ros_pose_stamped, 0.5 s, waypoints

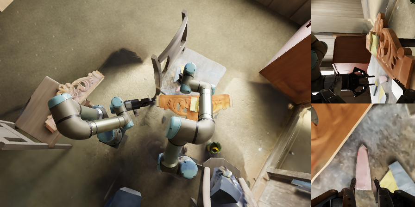R 593 -65 58, 0 0 -100, 52 86 0, 31. L 353 91 138, 57 -81 -14, -8 11 -99, 87. Camera 43 -49 1529, 21 9 -97, 38 -92 0
right_pose: {position: {x: 0.5925, y: -0.0654, z: 0.0582}, orientation: {x: -0.268, y: -0.963, z: -0.001, w: 0.001}}
right_gripper: {position: 0.0313}
left_pose: {position: {x: 0.3527, y: 0.0907, z: 0.1383}, orientation: {x: -0.228, y: 0.719, z: -0.627, w: 0.196}}
left_gripper: {position: 0.0874}

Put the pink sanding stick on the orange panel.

right_pose: {position: {x: 0.5711, y: -0.0550, z: 0.0138}, orientation: {x: -0.268, y: -0.963, z: 0.000, w: 0.004}}
right_gripper: {position: 0.0521}
left_pose: {position: {x: 0.3525, y: 0.0907, z: 0.1380}, orientation: {x: -0.228, y: 0.719, z: -0.627, w: 0.197}}
left_gripper: {position: 0.0876}
